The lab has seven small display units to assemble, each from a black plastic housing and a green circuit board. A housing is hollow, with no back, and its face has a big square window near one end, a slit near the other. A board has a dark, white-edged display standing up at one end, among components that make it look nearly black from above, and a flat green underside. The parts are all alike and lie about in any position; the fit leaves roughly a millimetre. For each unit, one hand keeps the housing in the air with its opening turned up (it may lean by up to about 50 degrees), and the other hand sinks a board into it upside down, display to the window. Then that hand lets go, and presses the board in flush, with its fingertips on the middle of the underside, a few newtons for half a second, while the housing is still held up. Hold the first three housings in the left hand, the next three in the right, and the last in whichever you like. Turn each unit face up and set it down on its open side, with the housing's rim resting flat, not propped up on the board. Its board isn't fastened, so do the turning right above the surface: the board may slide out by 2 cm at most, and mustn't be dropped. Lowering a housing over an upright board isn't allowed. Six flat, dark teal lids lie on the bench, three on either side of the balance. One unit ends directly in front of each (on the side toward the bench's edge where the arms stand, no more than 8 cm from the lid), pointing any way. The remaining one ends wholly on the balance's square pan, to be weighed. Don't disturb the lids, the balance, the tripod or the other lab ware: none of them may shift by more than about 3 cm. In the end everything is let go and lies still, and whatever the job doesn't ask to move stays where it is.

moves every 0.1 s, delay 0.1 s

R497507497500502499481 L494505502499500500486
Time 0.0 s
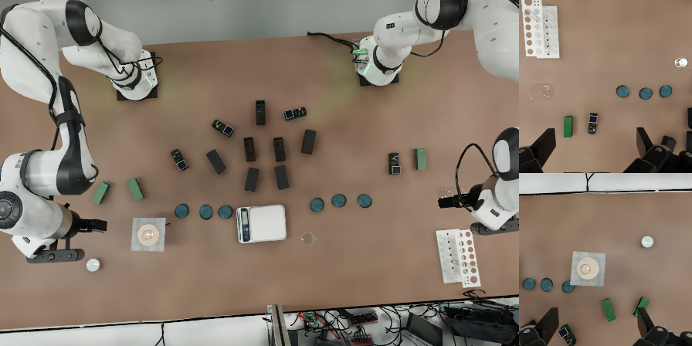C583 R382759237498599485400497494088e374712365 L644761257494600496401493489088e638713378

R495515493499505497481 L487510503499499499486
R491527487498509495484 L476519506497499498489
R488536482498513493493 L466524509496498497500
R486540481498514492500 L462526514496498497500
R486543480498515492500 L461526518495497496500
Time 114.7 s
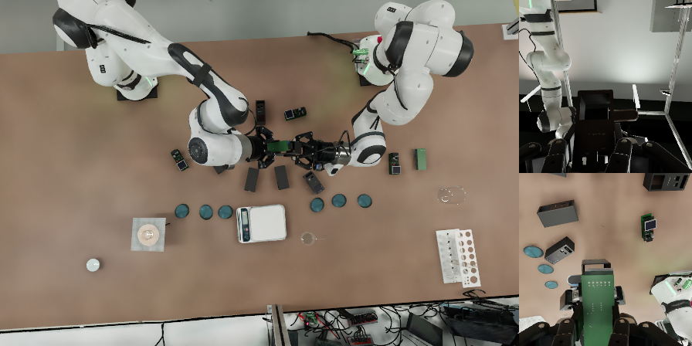C583 R520800304562577517491485599035e400715377 L526812305405470503497500400041e615727357

R502504500
R502505499
R502505499
R502504499
R501503498
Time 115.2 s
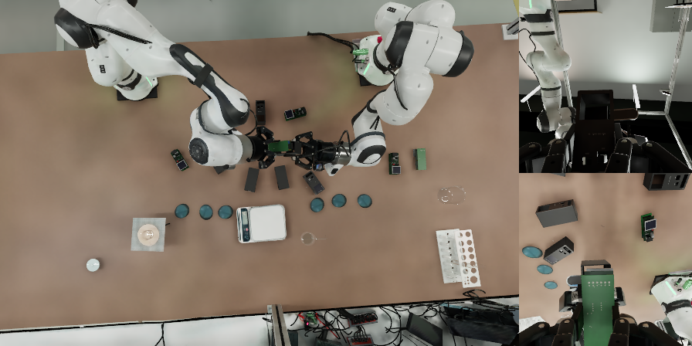C583 R520801305562577517491485598035e401715377 L526812305405470503497500400041e615727357

R501502498
R500502497
R500502497
R500502497
R500502498
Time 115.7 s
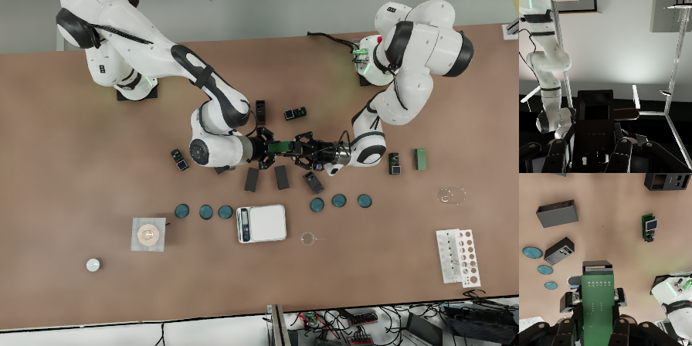C583 R520801304562577517491485598035e402715377 L526812305405470503497500400041e615727357

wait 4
R500501499498501500490
R501502500497501500490
R501502500496502500490
R501502500496503500490
R500503501496503500490
R498503501497502500490
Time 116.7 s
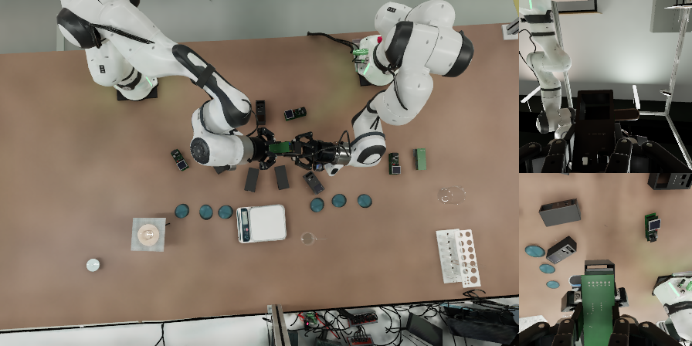C583 R521802304562577516491487599035e402716377 L526812305405470503497500400041e615727356

R498502502497502500490
R497501502 L499498502
R497500502 L499498502
R496499502 L498497502
R496499502 L498496502
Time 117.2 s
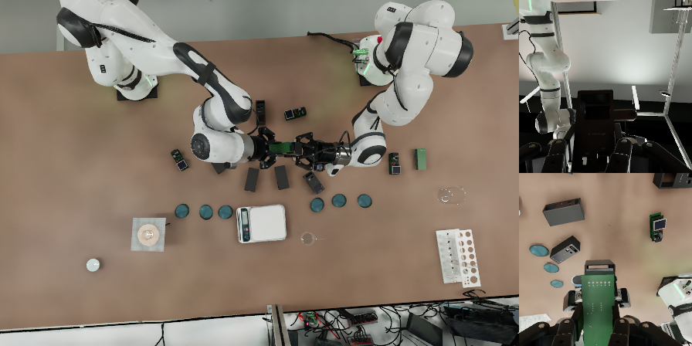C583 R522802304563577512493490599035e402715378 L527813305404471502497501400041e615727356

R496499502 L498497502
R497499501 L499497502
L500497501
L501498500
L502498500
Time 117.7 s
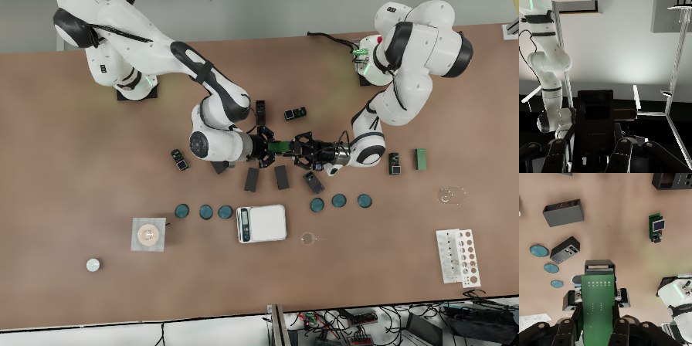C583 R521802304563577512493490599035e400715377 L526812305405470503497500400041e615727356

L502498500
L502499500
L502499500
L502499500
L502499500
L502499500
L502499500
L502499500
L502499500
L502499500
L502499500
L502499500
L502499500
L502499500
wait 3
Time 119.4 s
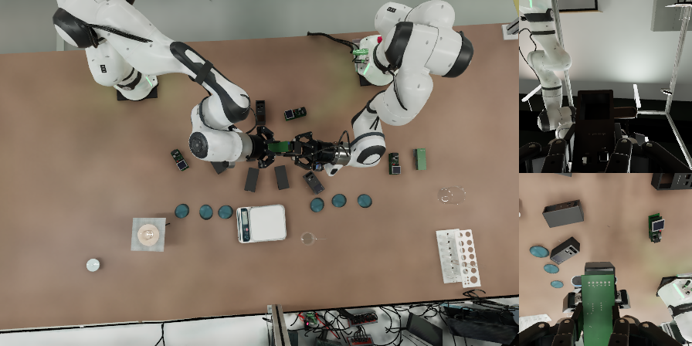C583 R520802304563577512493490599035e400715377 L526812305405470503497500400041e615727356

hold
R501502500
R501503500499500502490
R502503500499501502490
R502504500499502502490
R502505499498502502490
R503505499498503501490
R503505499497503501490
R503505500497503501490
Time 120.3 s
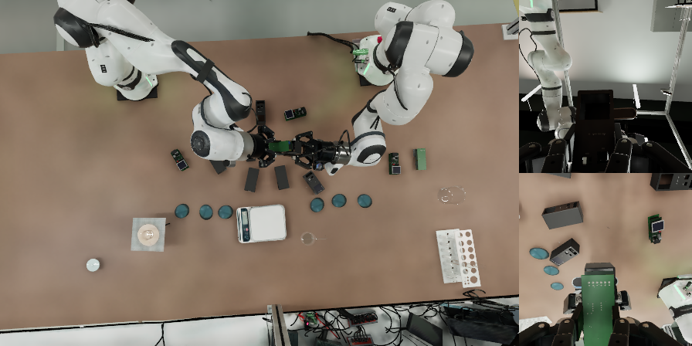C583 R521802304561578511494490599035e400715378 L526812306405470503497501400041e615727357

R502505500497502500490
R501504501
R501504501
R500503501
R500503501
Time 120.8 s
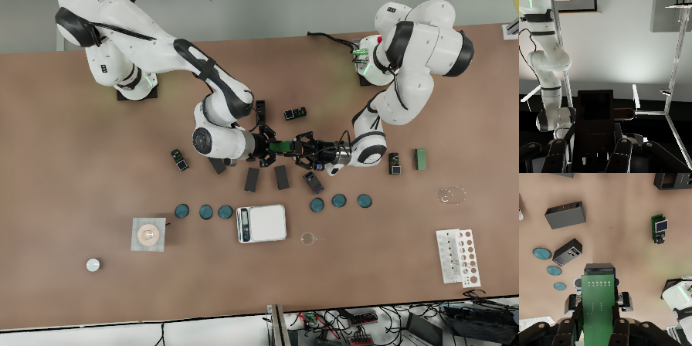C583 R522803304561579509496492600035e401715378 L527812305405470503497501400041e616727357

R500502501
hold
L498499500
L498499501
L498499501
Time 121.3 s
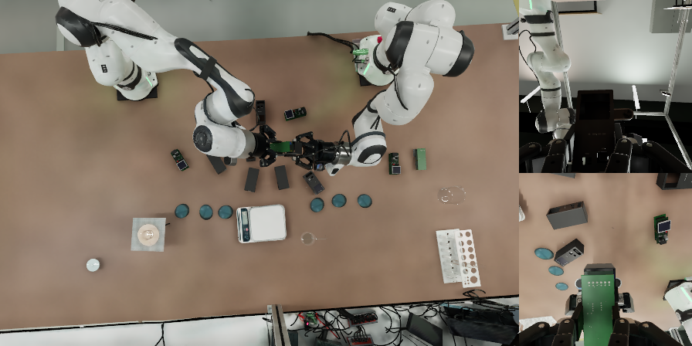C583 R522804304561579508496493600035e401715379 L527812305404471502497501400041e616727357

L498499501
L498499501
L498499501
L498499500
hold
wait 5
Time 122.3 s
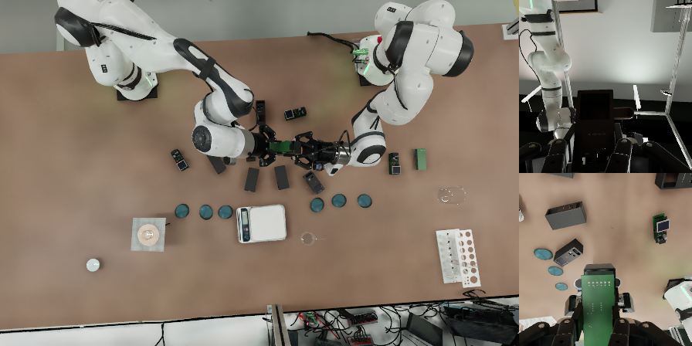C583 R522804305562578508497493600035e400715378 L526812305405470503497500400041e615727357

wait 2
R500500500499501501490
hold
R501500500498502501490
R501500500497503501490 L501502499
R501500501496503502490 L501502499
R500500501496504502490
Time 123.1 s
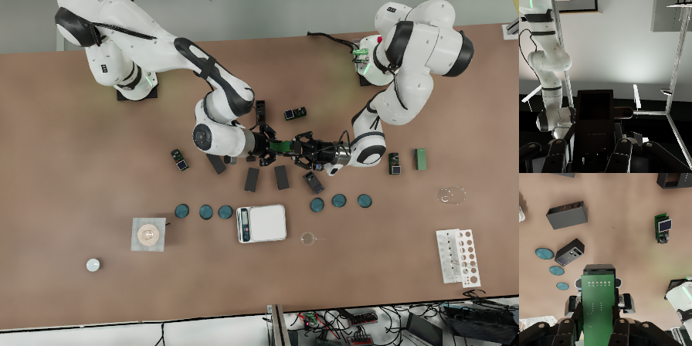C583 R522804305562579506498494600035e400715379 L526811305405470503497500400041e615727357

R500499501497504502490
R499499501497504502490
R499499501497504501490
R499499501497504501490
R499499501498503501490
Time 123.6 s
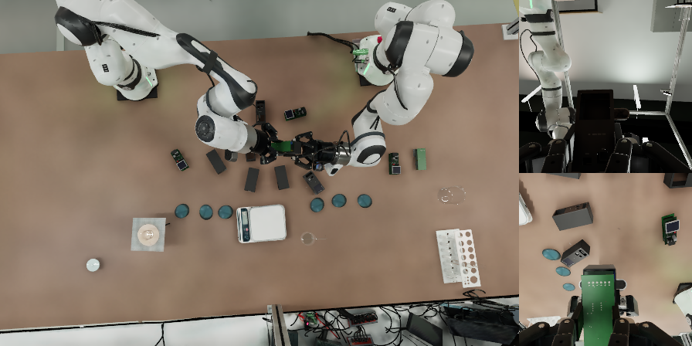C583 R523805305560580500501499600035e400715380 L526812305405470503497500400041e615727357

R499499501
R500499501
R500499500
R501500500
R502501500
R502502501
R503503501
R503503501
R503502501
R503502500
R503502500
R503502500
R503502500
R503502500
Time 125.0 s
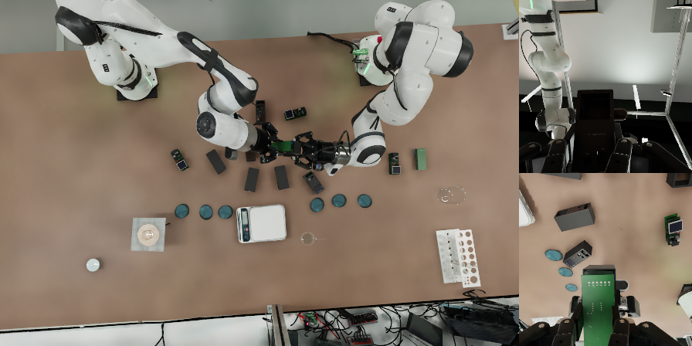C583 R523806305560580498503501600035e400715380 L526812305405470503497501400041e615727356

R503501500 L500498499
R502500500 L500497499
L500498499
L500498499
hold
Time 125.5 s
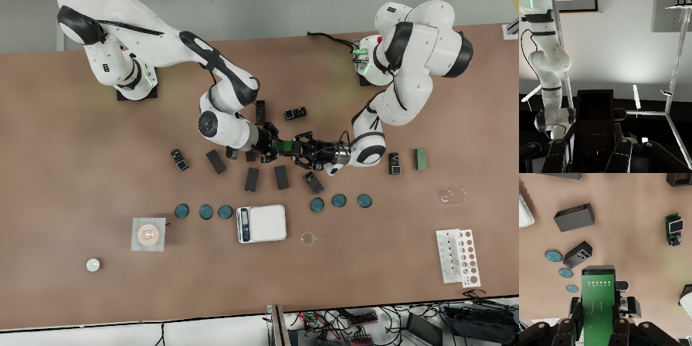C583 R524806305560580497504501600035e401715380 L526812305405470503497501400041e615727356

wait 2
R500499500
R501499500
R501500501
R502501501
R502501501
R502501501
R502501501501499500527
R501500501501499500527
R501500501501499500527
